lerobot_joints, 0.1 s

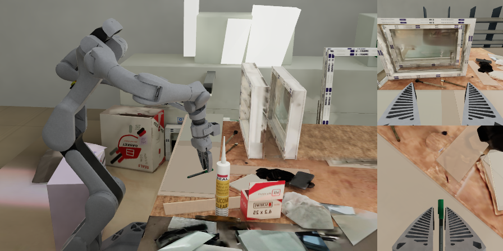R joints 28 -50 -96 -106 116 -60 -37, 464 -119 30, 15 14 -98, 64 -77 -1, 26. L joints 129 -3 -8 -164 -5 16 -5, 340 257 207, 94 0 -35, 0 -100 -1, 119. Camera 544 -1768 840, -9 93 -34, 100 10 0
{"right_j1.pos": 28.5, "right_j2.pos": -49.7, "right_j3.pos": -96.1, "right_j4.pos": -106.1, "right_j5.pos": 115.8, "right_j6.pos": -60.1, "right_j7.pos": -36.7, "right_grip.pos": 22, "left_j1.pos": 128.9, "left_j2.pos": -2.8, "left_j3.pos": -7.8, "left_j4.pos": -164.2, "left_j5.pos": -5.3, "left_j6.pos": 15.8, "left_j7.pos": -4.8, "left_grip.pos": 99}

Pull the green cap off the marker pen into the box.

{"right_j1.pos": 29.1, "right_j2.pos": -49.3, "right_j3.pos": -97.2, "right_j4.pos": -105.9, "right_j5.pos": 114.7, "right_j6.pos": -58.9, "right_j7.pos": -36.0, "right_grip.pos": 23, "left_j1.pos": 128.9, "left_j2.pos": -2.8, "left_j3.pos": -7.8, "left_j4.pos": -164.2, "left_j5.pos": -5.3, "left_j6.pos": 15.8, "left_j7.pos": -4.8, "left_grip.pos": 99}
